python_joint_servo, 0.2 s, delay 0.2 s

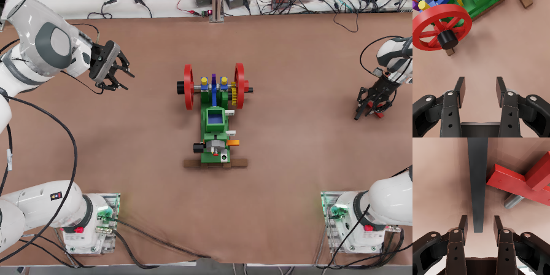R joints -8 28 -12 -121 14 119 8, 416 -641 25, -42 28 -87, -58 -81 2, 36. L joints 16 -21 -28 -139 -41 118 131, 423 320 300, -1 -42 -91, -86 47 -21, 43. Camera -47 30 1042, 33 2 -94, -1 -100 -3
right.servo_j([-0.133, 0.483, -0.201, -2.114, 0.244, 2.074, 0.132])
right.gripper.move(0.036)
left.servo_j([0.285, -0.371, -0.483, -2.423, -0.711, 2.056, 2.282])
left.gripper.move(0.043)

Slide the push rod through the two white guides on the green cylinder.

right.servo_j([-0.139, 0.504, -0.197, -2.089, 0.256, 2.066, 0.129])
